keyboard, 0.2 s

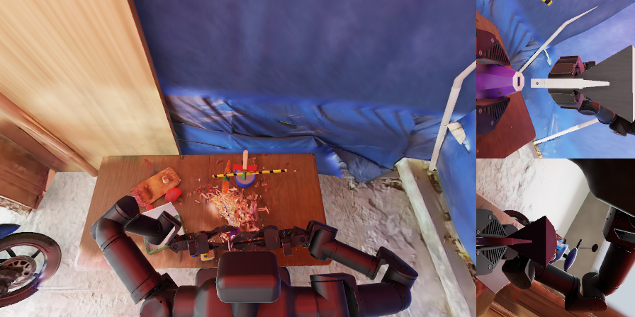R -27 1005 133, -98 14 -11, -16 -43 89, 10. L -25 1085 174, 97 11 22, 15 43 -89, 44. Camera 1268, -1 90 44, 100 1 0

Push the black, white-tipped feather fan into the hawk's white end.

R> f4 w2 x10 L> x44
